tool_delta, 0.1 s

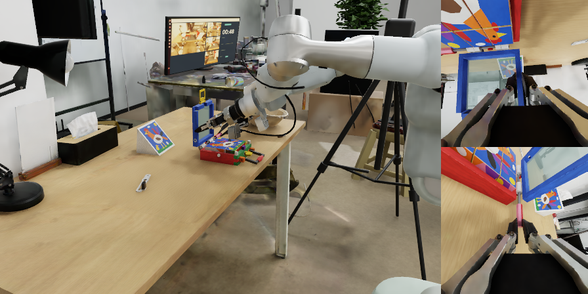R 0 445 1406, -75 52 -42, -65 -71 29, 14. L -76 376 1236, -80 49 35, -40 0 -92, 11. Camera 484, 0 33 94, 100 0 0

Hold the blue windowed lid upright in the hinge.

R503499502500500500486 L500500500500500500489
